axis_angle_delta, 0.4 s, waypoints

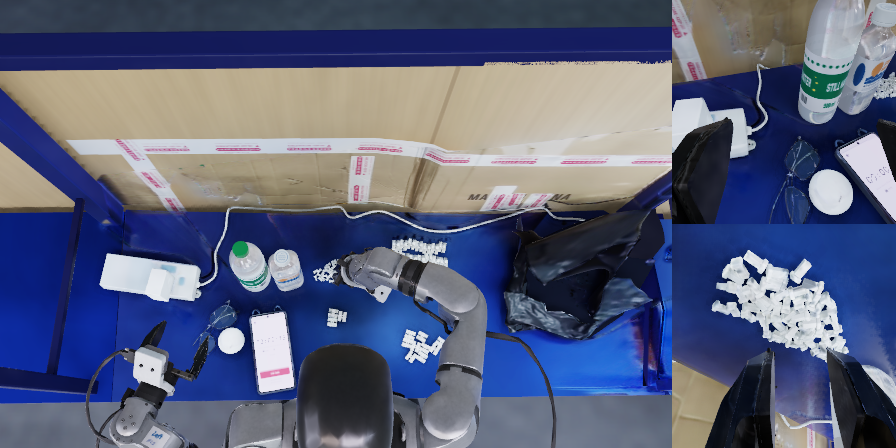R 311 13 31, 25 31 -92, -86 50 -7, 28. L 158 295 160, 90 -31 -29, -32 -95 3, 80. Camera 21 23 1112, 34 0 -94, 0 -100 0

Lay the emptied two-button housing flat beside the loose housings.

right position: -5.0 1.1 -0.6; rotation: -0.62 0.44 0.65 14.8; gripper: 2.8
left position: 0.0 0.0 0.0
